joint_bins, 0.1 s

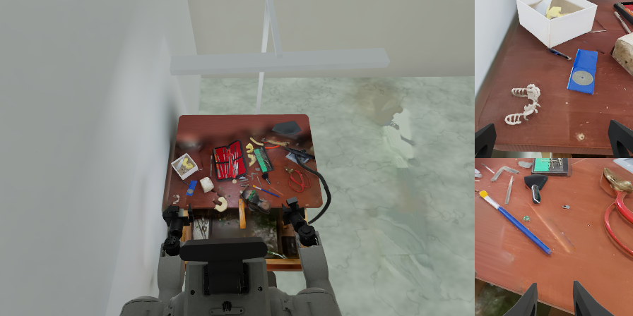R joints 31 -18 -7 128 -9 -40 14, 427 -265 42, 81 21 -55, 28 -96 3, 28. L joints -31 3 3 -125 4 26 1, 446 238 28, 93 -2 -38, -1 -100 2, 89. Camera 67 -29 1210, 47 -1 -88, -5 -100 -1

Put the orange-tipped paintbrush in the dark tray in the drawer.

121 116 131 123 124 130 139 81 128 128 128 128 128 128 128 253
